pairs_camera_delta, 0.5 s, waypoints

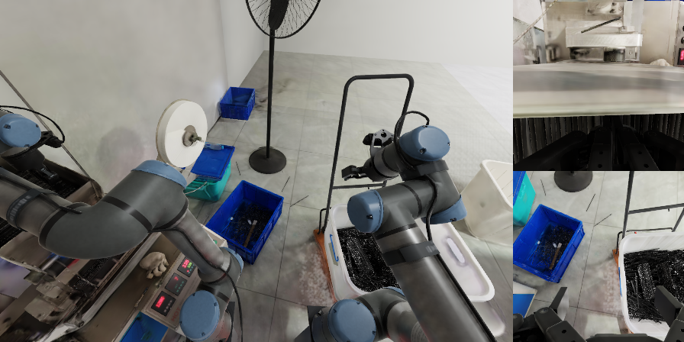R 348 26 716, 2 27 96, 100 4 -4, 87. L -698 54 734, 1 69 72, 92 27 -27, 4. Camera 1648, -1 -70 -72

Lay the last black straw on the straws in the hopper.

R: grip=+1 | L: position x=+0 y=-2 z=-2 grip=+24
